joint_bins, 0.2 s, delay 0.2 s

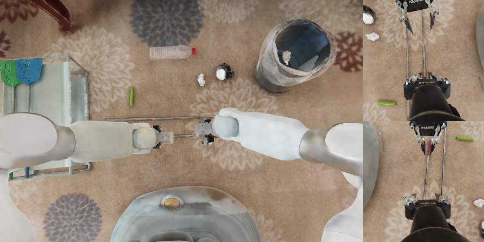R joints 12 59 -98 77 39 -18 -23, 390 -136 66, -2 21 -98, 100 9 0, 72. L joints -20 -77 114 -81 -71 18 0, 385 36 64, 8 -17 -98, -100 2 -9, 21. Camera 309 -32 1063, 14 -2 -99, -4 -100 1

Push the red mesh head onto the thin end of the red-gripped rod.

129 112 126 120 109 149 118 255 136 114 121 148 124 130 139 50
